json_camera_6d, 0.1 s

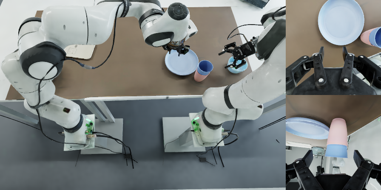R 463 -199 950, -82 38 42, 26 91 -31, 88. L 172 -229 873, 16 16 97, 93 29 -20, 47. Camera 930, 0 -40 -92
{"right": {"position": [0.463, -0.199, 0.950], "rotation": [0.504, 0.151, 0.851, 0.258, 0.913, -0.315], "gripper": 0.088}, "left": {"position": [0.172, -0.229, 0.873], "rotation": [0.319, -0.943, 0.097, 0.934, 0.295, -0.203], "gripper": 0.047}}

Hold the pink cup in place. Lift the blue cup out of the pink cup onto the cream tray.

{"right": {"position": [0.461, -0.184, 0.957], "rotation": [0.462, 0.236, 0.855, 0.171, 0.922, -0.347], "gripper": 0.088}, "left": {"position": [0.213, -0.218, 0.875], "rotation": [0.323, -0.943, 0.083, 0.932, 0.302, -0.199], "gripper": 0.046}}
